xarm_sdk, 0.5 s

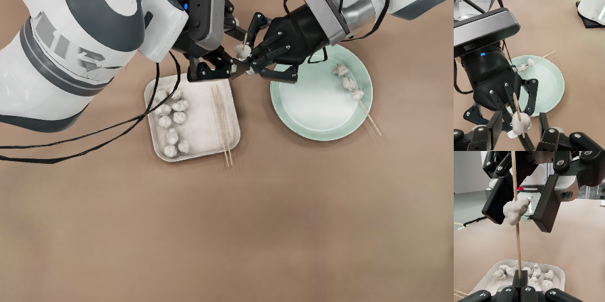R 275 -53 97, -47 86 -22, 88 48 0, 3. L 279 -57 174, -3 -71 -71, -100 5 0, 44. Camera 1 -1 858, 19 -5 -98, 0 -100 5
right.set_servo_cartesian([274.9, -53.5, 96.5, -179.9, -77.6, 118.5])
right.set_gripper_position(24)
left.set_servo_cartesian([278.9, -56.6, 174.4, -179.8, -45.0, -92.7])
left.set_gripper_position(424)

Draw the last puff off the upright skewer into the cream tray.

right.set_servo_cartesian([275.1, -53.7, 96.4, -179.9, -77.6, 118.4])
right.set_gripper_position(1)
left.set_servo_cartesian([278.8, -56.7, 174.4, -179.8, -45.0, -92.9])
left.set_gripper_position(47)
